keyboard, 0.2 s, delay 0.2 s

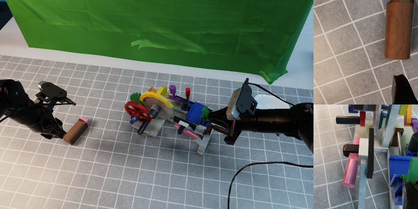R 158 534 334, -72 55 42, 46 -7 89, 0. L -287 562 306, 8 98 16, 86 1 -51, 22. Camera 661, 0 82 58, 100 0 0

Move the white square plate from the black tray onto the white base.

R> d8 r2 s4
